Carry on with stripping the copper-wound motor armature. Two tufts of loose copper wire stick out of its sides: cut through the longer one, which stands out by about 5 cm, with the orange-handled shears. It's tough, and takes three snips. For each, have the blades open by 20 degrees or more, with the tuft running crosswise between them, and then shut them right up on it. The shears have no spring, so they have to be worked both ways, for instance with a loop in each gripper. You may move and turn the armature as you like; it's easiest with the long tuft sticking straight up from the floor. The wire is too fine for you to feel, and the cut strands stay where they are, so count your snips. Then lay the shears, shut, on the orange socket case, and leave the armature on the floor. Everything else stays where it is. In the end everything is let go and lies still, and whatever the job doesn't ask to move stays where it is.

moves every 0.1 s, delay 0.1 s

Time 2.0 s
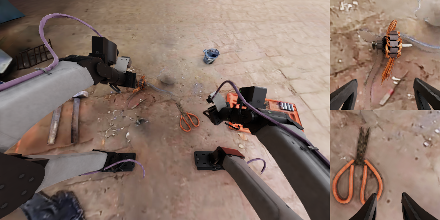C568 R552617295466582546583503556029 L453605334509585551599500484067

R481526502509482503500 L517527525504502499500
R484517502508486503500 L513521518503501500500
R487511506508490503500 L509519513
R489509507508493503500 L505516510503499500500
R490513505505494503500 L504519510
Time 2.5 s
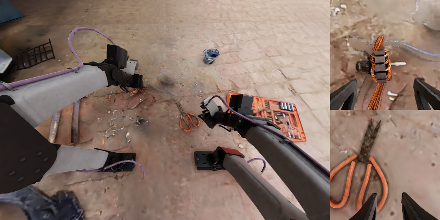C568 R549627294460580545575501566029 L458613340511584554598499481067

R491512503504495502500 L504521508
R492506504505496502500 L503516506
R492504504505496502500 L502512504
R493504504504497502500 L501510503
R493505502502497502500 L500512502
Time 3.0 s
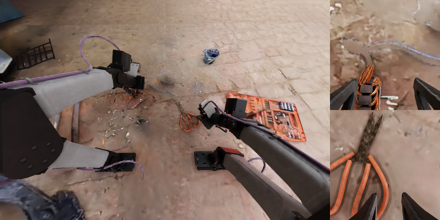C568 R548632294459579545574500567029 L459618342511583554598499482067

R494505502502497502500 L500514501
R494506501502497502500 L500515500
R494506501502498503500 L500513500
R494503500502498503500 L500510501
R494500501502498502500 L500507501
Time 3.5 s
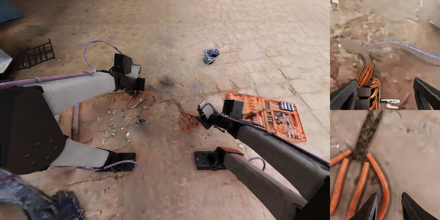C568 R548636294459579545574500567029 L459622342511583554598499482067

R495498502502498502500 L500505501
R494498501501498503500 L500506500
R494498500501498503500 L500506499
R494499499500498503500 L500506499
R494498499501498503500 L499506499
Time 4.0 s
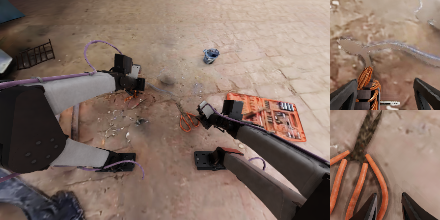C568 R548635295459578546574499567029 L459621342511583555598499482067

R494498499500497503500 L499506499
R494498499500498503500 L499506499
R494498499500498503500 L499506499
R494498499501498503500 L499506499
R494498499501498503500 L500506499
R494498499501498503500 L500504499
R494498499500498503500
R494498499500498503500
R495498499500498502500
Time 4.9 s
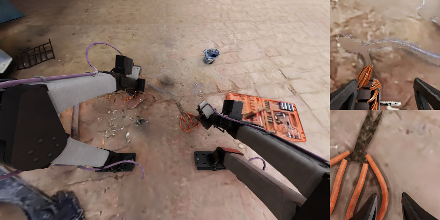C568 R548635295458578546574499568029 L458623342510583554598500482067

R495499499
R495498499
R495499499
R496499499
R496498499
R496498499
R496499499
R496499499
R496499499
R495501499 L494491495
R494503499 L487481490
R493506499 L480480479500501500500
R494507499 L476479472
R496504500 L482484477
R497503502 L488497481501503500500
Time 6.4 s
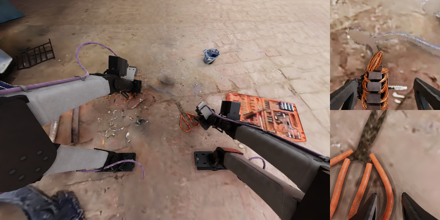C568 R546638294457578545573500569029 L452619335508583554599501484067

R497503502 L493506484500504499500
R497504500 L492508486500504499500
R498504500 L494504494503503499500
R498504501501499501500 L499498502505503499500
R498504501 L501497505506503498500
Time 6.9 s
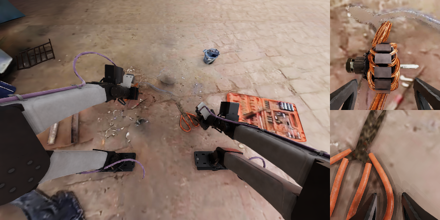C568 R546639294457578546573500569029 L449626329509586551598500483067

R498503500 L501497506505502498500
R498501500 L501496505504502499500
R498502500 L500499504503502499500
R498503500 L500502503502502499500
R498504499 L500506502
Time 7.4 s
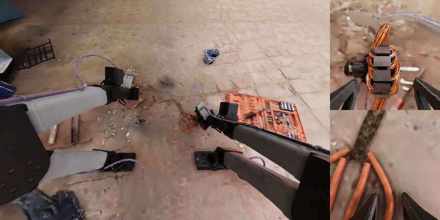C568 R546640295456577546572499569029 L450627330510584554598500482067

R499505498 L500506502
R499505497 L500503502
R499505496
R500505495 L500498502
R500505495
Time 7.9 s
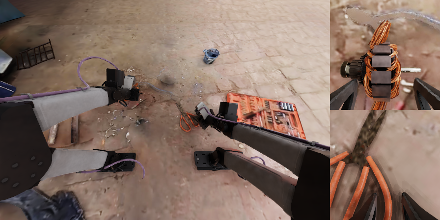C568 R546640296455576547572499569029 L450628330510584554598500482067

R500505495497500500500
R500505495
R500505495
R500505494497500500500
R501505495497500500500
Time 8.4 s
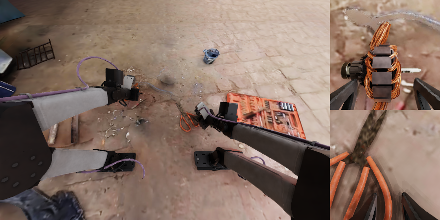C568 R545640296455576547572499570029 L450628330511584554598500480067

R501505494497500499500
R501505494497500499500
R500505494497500499500
R501505494497500499500
R501505494497500499472 L499500500501499500460
R501505494497500499472 L500500500501499500460
R502505495497500499489 L500500500500499500460
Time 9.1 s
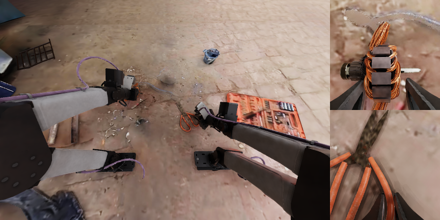C568 R545640295454575547571500570010 L450628330511583554598500481032

R503505496497501498491 L500499500500500500469
R503505496497501498491 L500499500500500500469
R503505495497501498491 L501499500500500500469
R503486495497501498491 L502489508505500499490
R503468496497501498491 L503478517510500499490
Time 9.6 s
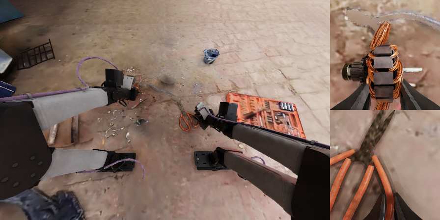C568 R545639295454576546571500570010 L450628330511583554598500481032

R499454498496502498491 L504471520512500498490
R495448504496502499491 L504464524514500498490
R491451502493503500491 L504456527517500498490
R494470496492504501491 L504456527517500498490
R486476500492505501491 L504451526515503500490
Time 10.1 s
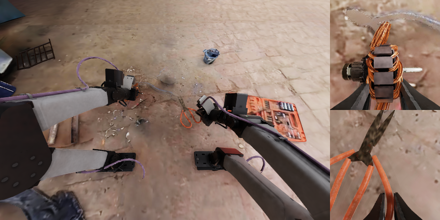C568 R543622296457578545572500570010 L450628330511583554598500481032

R477477506492506500491 L504446526514505501490
R468470515494506500491 L504441525513506502490
R466470524496509500491 L504438526514508503490
R466477527497511500491 L504437526514509504490
R465483527496512500491 L504438525514509504490
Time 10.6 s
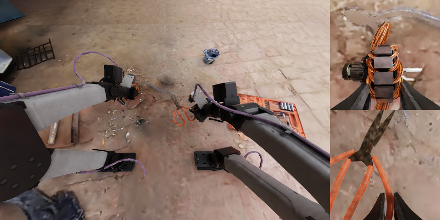C568 R531617298459584535572506569010 L450625330511586549596503474032

R477485523499511501491 L504444524514507503490
R475482526501511501491 L504447522513507503490
R470480529502510501491 L504448521512508503490
R459479532501509501491 L504447521512510504490
R469480527502508502491 L504449523514508503490
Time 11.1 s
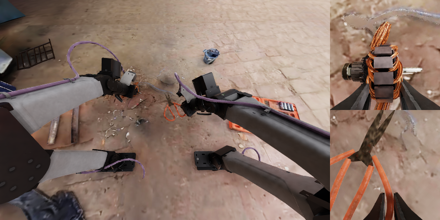C568 R518617303464588530577509563010 L449620329510589544593507464032

R471481526502509502491 L504451522513509503490
R469482526501509502491 L504452520511510505490
R464482526500507502491 L504452520510510505490
R461481526500507502491 L504454521509512506490
R462481525500508502491 L505460520507514508490
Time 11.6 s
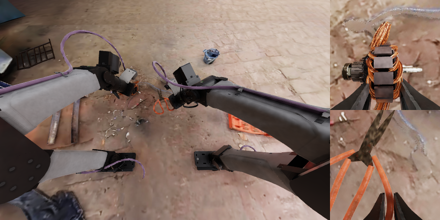C568 R506615310467590528581511558010 L450615330510591541588512454032

R465482523500507501491 L505468520504516510490
R469484521501506501491 L505474519502517512490
R482486515502505501491 L504478520501518513490
R491487511503504502491 L505479521501519513490
R496487508503503502491 L506480523501519514490
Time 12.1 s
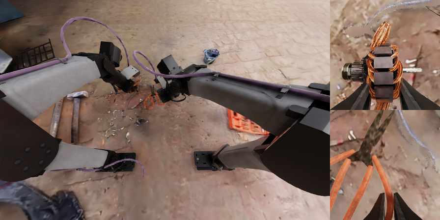C568 R497614315469591527583513554010 L450614332506595531575517436032

R496486509504503502491 L506480525500520514490
R495486510504502502491 L506482526499520515490
R494486511505502502491 L505484525499521515490
R494485511505502503491 L504486523498521515490
R494485511505502503491 L503487521497521516490
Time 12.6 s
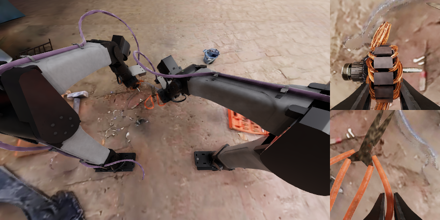C568 R497615314470592526584512553010 L452616339498598521553519418032

R493485511505502503491 L503487520496521517490
R493485511505501503491 L503487519495521517490
R493485511505501503491 L502487516495521517490
R493485511505501503491 L500487514494521518490
R493485511505501503492 L498488511494521518490
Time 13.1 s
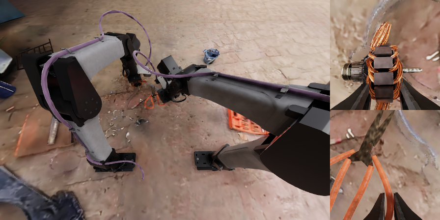C568 R497615314470592526584513553010 L454619346486598513527516405032

R493485511505501503491 L498489510493522519490
R494487510505501502491 L497490508493522519490
R496491507504501502491 L496491506492522520490
R498495504 L495490503492521520490
R498497503 L494490502492521520490
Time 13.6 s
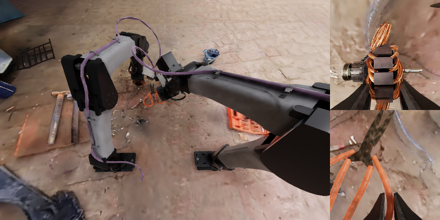C568 R496612316469591529584512553010 L456624351473596508498508400032

R498497503 L493488501493518518490
R498497503 L492486500495515517490
R498497503 L491484499497511514490
R498497503 L491484498498508512490
R498497503 L492487497499505511490
